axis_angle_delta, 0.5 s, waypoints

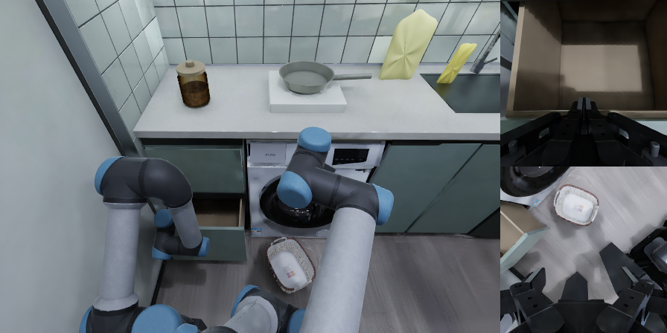R 325 -190 822, 0 1 -100, -67 -74 -1, 85. L 515 316 378, 44 0 -90, 0 -100 -1, 1. Camera -126 -66 1496, 68 4 -73, 4 -100 -2

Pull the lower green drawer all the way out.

left position: -4.4 0.5 -0.1; rotation: 0.01 1.00 0.08 6.6; gripper: 0.0
